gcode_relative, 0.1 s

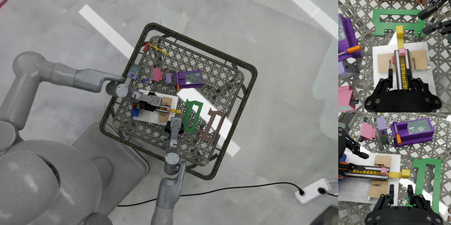R 503 -140 111, 58 48 -66, 63 -78 -2, 25. L 502 -23 96, 36 -56 -75, -87 -49 -5, 24. Camera 414 -191 1491, 7 7 -99, 71 -70 0

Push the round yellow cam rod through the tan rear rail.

T1 G91 G1 X-10.3 Y-7.4 Z6.4 A0.9 B-0.8 C2.2 S24.3
T2 G91 G1 X3.0 Y6.7 Z0.6 A1.8 B-0.4 C-1.9 S24.7
